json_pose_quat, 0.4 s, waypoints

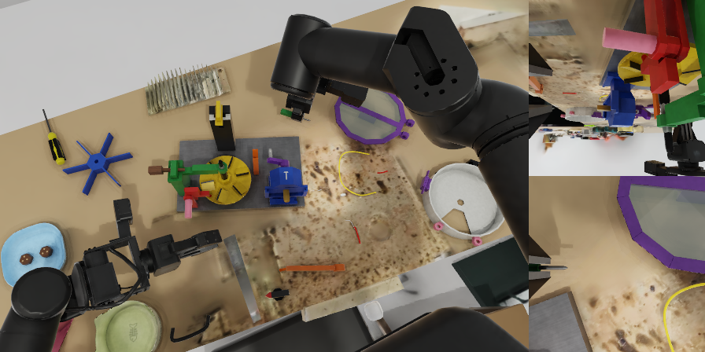R 554 -213 63, 1 1 -100, -75 66 0, 7. L 337 83 105, 1 -94 -34, -4 -34 94, 28. Camera 167 39 822, 33 -14 -93, -38 -92 0
{"right": {"position": [0.554, -0.213, 0.063], "rotation": [0.009, -0.412, 0.911, 0.002], "gripper": 0.007}, "left": {"position": [0.337, 0.083, 0.105], "rotation": [0.576, 0.817, -0.013, 0.014], "gripper": 0.028}}

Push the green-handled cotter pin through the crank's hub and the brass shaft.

{"right": {"position": [0.536, -0.190, 0.085], "rotation": [0.000, -0.419, 0.907, 0.047], "gripper": 0.000}, "left": {"position": [0.337, 0.083, 0.100], "rotation": [0.572, 0.812, -0.105, 0.052]}}
